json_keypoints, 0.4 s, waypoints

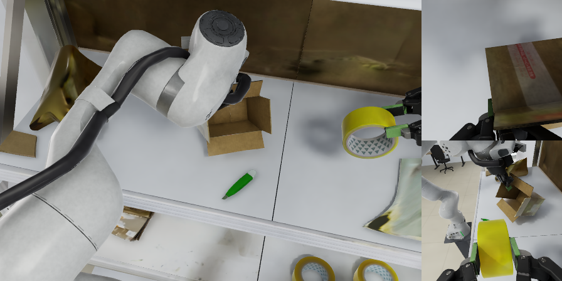R 296 -249 663, 0 92 -40, 100 0 1, 47. L 391 111 540, 40 17 -90, 38 -93 -1, 4. Camera -235 -14 1143, 67 11 -74, 16 -99 0
{"right": {"points": [295.2, -359.4, 710.7, 262.3, -249.3, 662.6, 329.1, -249.5, 663.0]}, "left": {"points": [342.7, 89.9, 647.7, 395.6, 99.9, 539.8, 386.5, 121.9, 540.0]}}

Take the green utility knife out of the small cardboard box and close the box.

{"right": {"points": [295.0, -359.5, 710.6, 282.3, -249.4, 662.7, 308.9, -249.5, 662.8]}, "left": {"points": [378.7, 95.8, 673.3, 396.7, 93.1, 554.2, 389.5, 111.8, 554.4]}}
